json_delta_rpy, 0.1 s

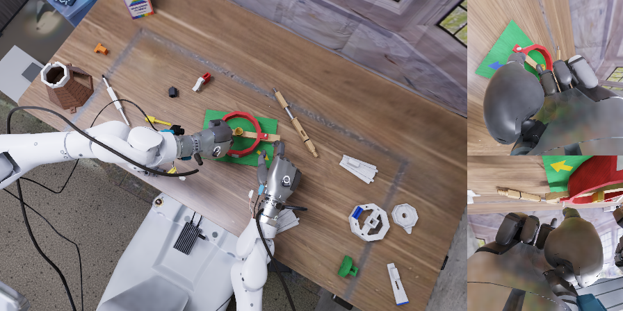R 559 -122 103, 58 46 -67, -80 45 -39, 23, tips -35 -150 236, -34 -181 238, -13 -152 139, 9 -147 136, 26 -157 126. L 533 40 102, 63 30 -72, 44 -90 1, 33, tips -36 138 239, -36 178 238, -12 143 142, 9 141 144, 23 151 131. Camera 318 -134 956, 20 11 -97, 48 -88 0

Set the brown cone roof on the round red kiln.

{"left": {"position": {"x": -3.0, "y": 8.5, "z": 1.4}, "rotation": {"roll": -0.8, "pitch": 0.4, "yaw": 1.1}, "grip": 0.37}}
